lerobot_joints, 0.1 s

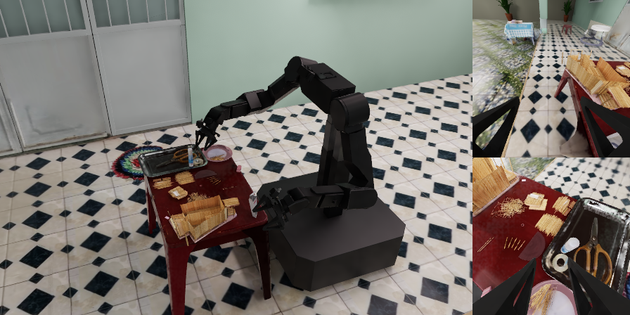R joints -20 41 23 -95 -47 11 54, 486 -249 111, 59 38 -71, 54 -84 0, 51. L joints -6 -17 14 110 23 -7 -39, 422 334 129, 93 -2 -36, -1 -100 3, 99. Camera 910 1424 1223, -28 -78 -56, -94 34 0
{"right_j1.pos": -20.2, "right_j2.pos": 40.8, "right_j3.pos": 22.9, "right_j4.pos": -94.8, "right_j5.pos": -47.0, "right_j6.pos": 11.4, "right_j7.pos": 53.6, "right_grip.pos": 51, "left_j1.pos": -6.2, "left_j2.pos": -17.0, "left_j3.pos": 14.3, "left_j4.pos": 109.9, "left_j5.pos": 22.5, "left_j6.pos": -7.3, "left_j7.pos": -38.6, "left_grip.pos": 99}

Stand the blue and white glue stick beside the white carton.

{"right_j1.pos": -20.9, "right_j2.pos": 41.9, "right_j3.pos": 22.0, "right_j4.pos": -92.8, "right_j5.pos": -48.0, "right_j6.pos": 12.6, "right_j7.pos": 52.8, "right_grip.pos": 52, "left_j1.pos": -6.2, "left_j2.pos": -17.0, "left_j3.pos": 14.3, "left_j4.pos": 109.9, "left_j5.pos": 22.5, "left_j6.pos": -7.3, "left_j7.pos": -38.6, "left_grip.pos": 99}
